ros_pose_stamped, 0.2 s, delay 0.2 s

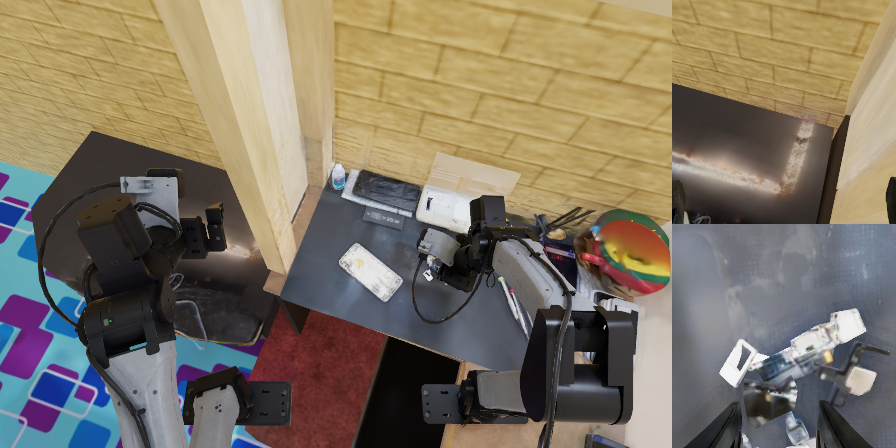R 266 -196 26, 14 24 -96, 91 -42 3, 37. L 274 271 300, 83 -1 -55, 0 -100 1, 98. Camera -12 33 868, 42 1 -91, 0 -100 -1
right_pose: {position: {x: 0.2658, y: -0.1962, z: 0.0264}, orientation: {x: -0.833, y: -0.535, z: -0.126, w: 0.062}}
right_gripper: {position: 0.0370}
left_pose: {position: {x: 0.2741, y: 0.2712, z: 0.2996}, orientation: {x: 0.881, y: 0.003, z: 0.473, w: 0.006}}
left_gripper: {position: 0.0982}

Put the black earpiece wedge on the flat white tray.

right_pose: {position: {x: 0.2659, y: -0.1937, z: 0.0288}, orientation: {x: -0.830, y: -0.537, z: -0.134, w: 0.067}}
right_gripper: {position: 0.0376}
left_pose: {position: {x: 0.2741, y: 0.2712, z: 0.2998}, orientation: {x: 0.881, y: 0.003, z: 0.474, w: 0.006}}
